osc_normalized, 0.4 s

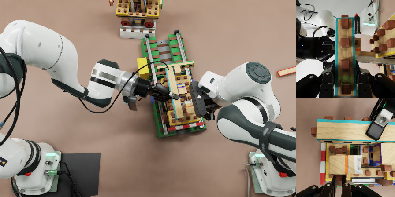R 179 -174 192, 2 25 -97, 98 19 7, 13. L 216 -83 214, -34 -94 1, 1 -1 -100, 32. Camera -93 19 1035, 35 1 -94, 0 -100 -1

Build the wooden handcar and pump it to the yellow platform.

[0.009, 0.005, 0.002, -0.010, 0.045, -0.010, 0.99, 0.002, 0.000, 0.000, 0.000, 0.000, 0.000, 1.00]
